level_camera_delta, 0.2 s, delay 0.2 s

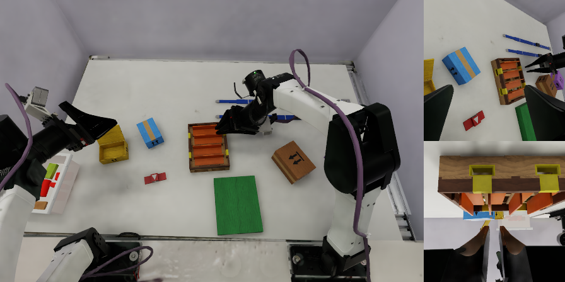R 26 618 355, -53 85 -6, 12 0 -99, 13. L -289 494 297, 45 30 84, 74 -66 -16, 92. Camera 706, -1 89 45, 100 1 0

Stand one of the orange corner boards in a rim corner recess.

R505507503501502496501 L502499499501501500500
